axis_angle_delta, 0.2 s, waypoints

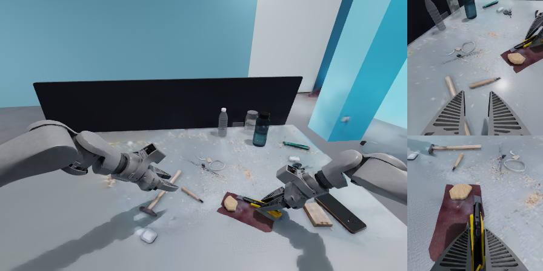R 309 -226 21, 26 51 -82, 89 -46 0, 28. L 339 146 127, 45 -43 -78, -81 -57 -16, 53. Base. Camera -119 25 607, 86 -1 -51, -2 -100 -1

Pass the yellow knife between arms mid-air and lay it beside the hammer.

right position: 0.0 0.0 2.3; rotation: 0.48 0.18 -0.86 0.1; gripper: 2.2
left position: -0.2 -1.1 -0.6; rotation: 0.25 -0.14 -0.96 5.0; gripper: 5.4
base: 0.0 0.0 0.0
